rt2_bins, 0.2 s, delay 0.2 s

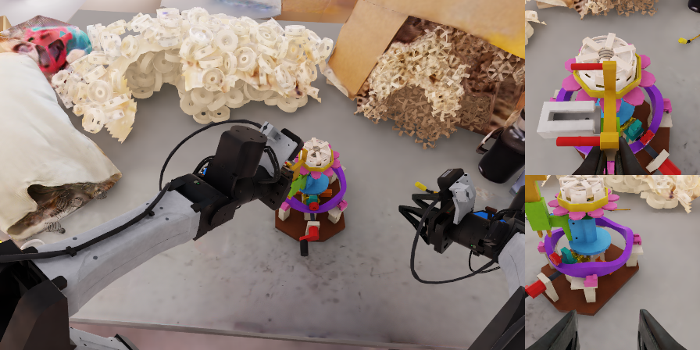R 347 -246 186, 63 70 -34, 74 -67 0, 39. L 373 -1 213, 70 -49 -52, -58 -82 -1, 9. Camera -66 -12 752, 62 8 -78, 13 -99 0

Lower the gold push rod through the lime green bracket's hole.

0 128 128 128 128 128 128 151 126 125 128 127 128 138 237
